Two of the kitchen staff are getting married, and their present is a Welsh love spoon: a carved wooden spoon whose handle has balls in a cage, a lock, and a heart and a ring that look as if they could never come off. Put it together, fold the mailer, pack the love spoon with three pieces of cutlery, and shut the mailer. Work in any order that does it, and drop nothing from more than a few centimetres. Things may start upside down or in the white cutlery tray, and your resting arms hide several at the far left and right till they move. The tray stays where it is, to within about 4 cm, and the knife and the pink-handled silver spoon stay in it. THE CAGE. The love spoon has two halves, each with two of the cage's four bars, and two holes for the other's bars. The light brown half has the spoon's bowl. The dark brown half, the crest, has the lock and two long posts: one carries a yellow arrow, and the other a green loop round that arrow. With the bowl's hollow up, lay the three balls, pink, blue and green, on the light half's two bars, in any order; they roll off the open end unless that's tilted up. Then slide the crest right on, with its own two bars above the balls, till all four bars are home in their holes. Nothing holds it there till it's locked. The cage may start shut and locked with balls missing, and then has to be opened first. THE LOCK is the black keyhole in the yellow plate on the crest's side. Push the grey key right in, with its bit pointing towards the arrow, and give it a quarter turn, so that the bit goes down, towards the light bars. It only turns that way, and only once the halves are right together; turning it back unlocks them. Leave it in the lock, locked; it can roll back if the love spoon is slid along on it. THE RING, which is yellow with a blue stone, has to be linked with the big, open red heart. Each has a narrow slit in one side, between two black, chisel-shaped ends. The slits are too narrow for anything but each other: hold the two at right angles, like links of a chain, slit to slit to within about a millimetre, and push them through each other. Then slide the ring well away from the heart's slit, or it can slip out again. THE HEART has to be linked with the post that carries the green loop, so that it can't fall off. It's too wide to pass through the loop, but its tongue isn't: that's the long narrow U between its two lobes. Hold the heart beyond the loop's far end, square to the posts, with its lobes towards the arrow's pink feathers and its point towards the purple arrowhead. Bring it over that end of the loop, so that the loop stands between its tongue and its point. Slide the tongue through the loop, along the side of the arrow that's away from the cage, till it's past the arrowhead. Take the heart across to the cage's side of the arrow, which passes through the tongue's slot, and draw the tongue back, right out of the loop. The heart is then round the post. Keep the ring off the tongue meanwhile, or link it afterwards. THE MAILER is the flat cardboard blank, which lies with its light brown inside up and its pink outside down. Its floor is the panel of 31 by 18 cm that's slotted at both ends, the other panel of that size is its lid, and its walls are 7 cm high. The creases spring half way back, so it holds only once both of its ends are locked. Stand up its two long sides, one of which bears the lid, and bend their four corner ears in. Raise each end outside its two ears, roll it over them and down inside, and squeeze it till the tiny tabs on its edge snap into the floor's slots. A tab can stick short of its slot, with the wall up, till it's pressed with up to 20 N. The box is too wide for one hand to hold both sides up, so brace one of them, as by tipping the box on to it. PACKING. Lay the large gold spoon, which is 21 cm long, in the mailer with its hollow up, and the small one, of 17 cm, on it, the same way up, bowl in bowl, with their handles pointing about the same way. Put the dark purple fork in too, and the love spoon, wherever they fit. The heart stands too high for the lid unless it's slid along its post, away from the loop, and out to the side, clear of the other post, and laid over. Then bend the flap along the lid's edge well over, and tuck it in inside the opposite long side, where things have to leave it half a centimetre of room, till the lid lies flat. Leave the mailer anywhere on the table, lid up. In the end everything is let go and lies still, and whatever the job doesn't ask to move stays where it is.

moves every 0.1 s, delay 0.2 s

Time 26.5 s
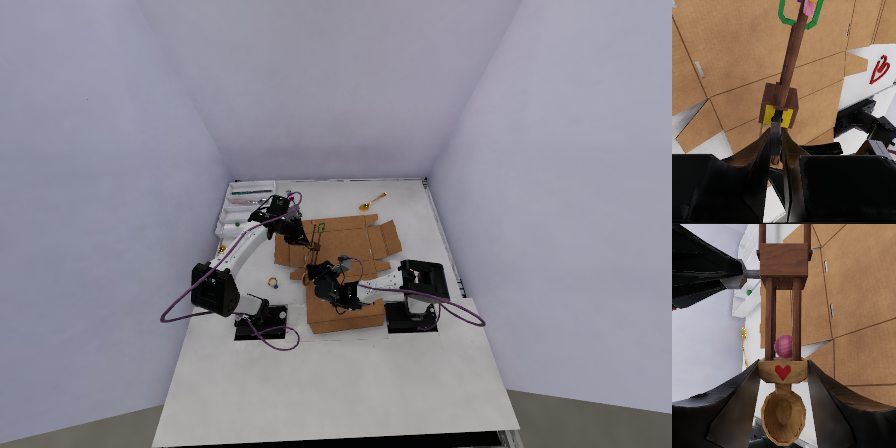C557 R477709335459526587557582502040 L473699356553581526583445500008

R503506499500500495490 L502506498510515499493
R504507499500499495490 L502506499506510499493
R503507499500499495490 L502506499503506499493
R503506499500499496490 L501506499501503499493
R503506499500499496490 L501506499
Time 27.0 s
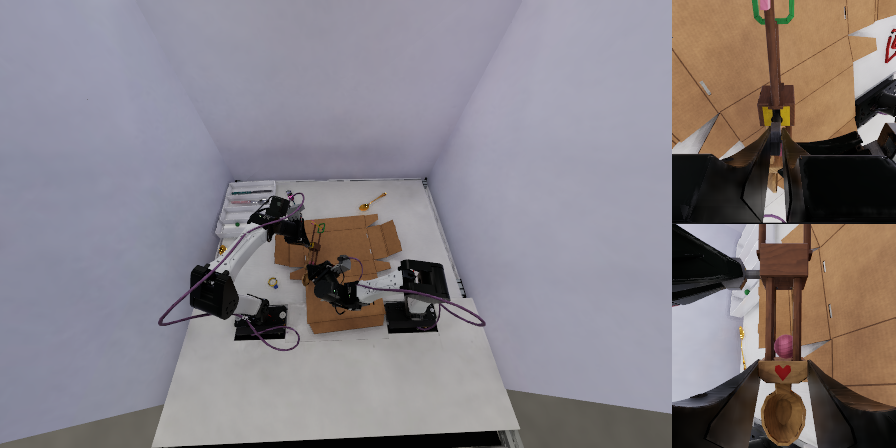C557 R477709335459527587558582502040 L474699356558577526581446478008

R503506499500499496490 L501506499
R503506499500499496490 L501506499
R503506499500499496490 L501506499
R503506499500499496490 L501505499
R502504499500499497490 L500504499
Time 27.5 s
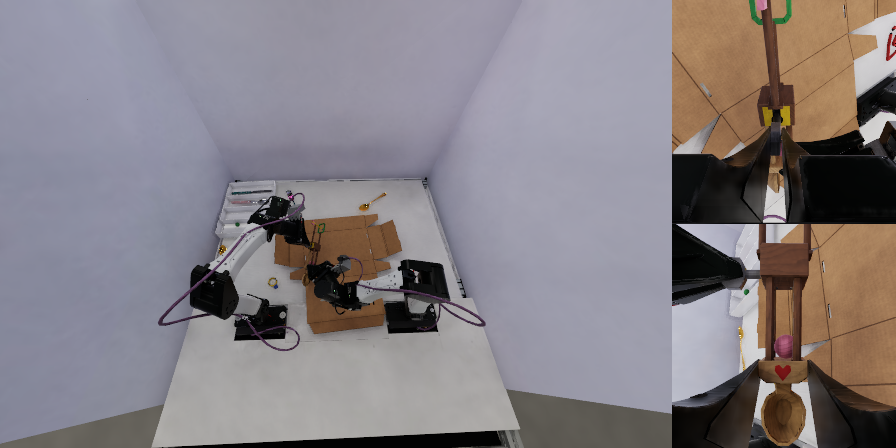C557 R478709335460527587558581502040 L474700356559577526581446476008

R501503499 L499503499
R501503499 L499502499
R501503499 L499502499
R500502499 L499502498
R500502499 L499502499
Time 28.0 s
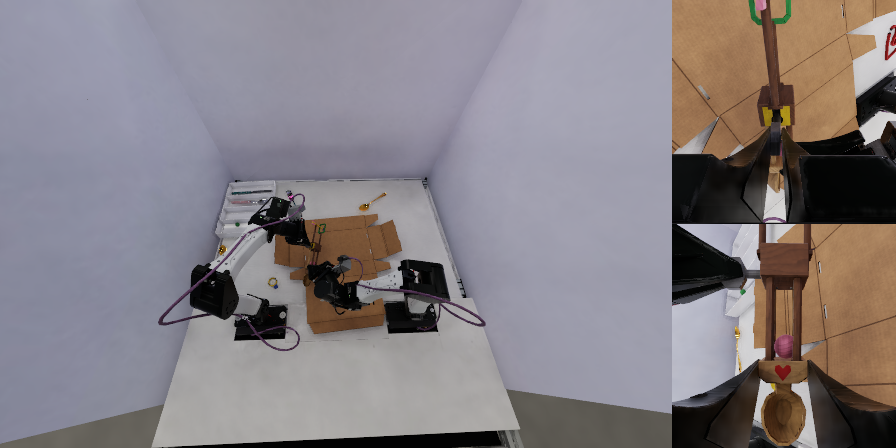C557 R478710335460528587560580502040 L475700356560576526580445476008

R500502499 L499502499
R500502499 L498501499
R500502499 L498501499
R500502499 L498501499
R500502499 L499501498
R500502499 L499501498
R500502499 L499501498
R500502499 L499501499
R500502499 L499501499
R500500500500500500490 L500500500500500500493
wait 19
L500500500500500500530
L500500500500500500530
L500500500500500500527
L502496504
R499500498 L503495506503499498500
L503495507503499498500
